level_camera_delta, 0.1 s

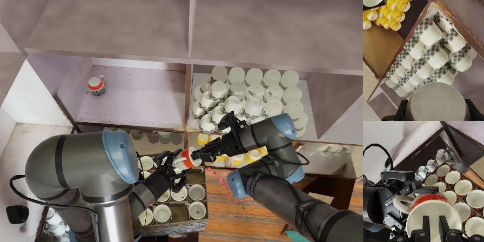R 49 843 368, -83 56 -3, 35 55 76, 15. L 10 875 369, 66 18 73, -48 -65 59, 68. Camera 1027, 0 86 51, 100 0 0

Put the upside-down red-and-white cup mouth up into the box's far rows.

R486512498500500500501 L500500500500500500482
